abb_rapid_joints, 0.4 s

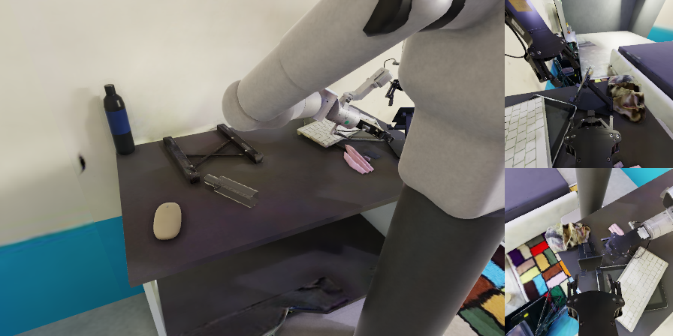R joints 96 42 -131 -62 38 -54 77, 378 -283 126, -42 32 -85, 55 84 5, 69. L joints -49 14 83 -69 -35 5 -39, 336 -195 53, -15 -87 -46, -99 17 0, 0. Camera -260 491 472, 77 -33 -55, -39 -92 0
T_ROB_R: MoveAbsJ [96.3,41.8,-131.4,-62.4,38.4,-54.2,76.8], vmax, fine, tool0;
T_ROB_R: g_MoveTo 68.9;
T_ROB_L: MoveAbsJ [-48.9,14.1,82.8,-69.3,-35.3,4.9,-39.2], vmax, fine, tool0;
T_ROB_L: g_MoveTo 0.0;

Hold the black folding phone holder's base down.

T_ROB_R: MoveAbsJ [91.5,41.2,-131.3,-61.0,41.2,-57.9,76.2], vmax, fine, tool0;
T_ROB_R: g_MoveTo 70.0;
T_ROB_L: MoveAbsJ [-45.6,8.8,83.7,-61.9,-34.2,-0.9,-38.2], vmax, fine, tool0;
